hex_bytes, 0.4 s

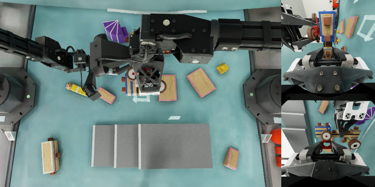R 25 487 162, 3 100 0, -6 0 100, 40. L -10 538 225, 100 1 7, -1 100 0, 31. Camera 668, 1 98 21, 100 -1 0

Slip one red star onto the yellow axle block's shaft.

81381A8187FA828800FFF800800800800800800FF6
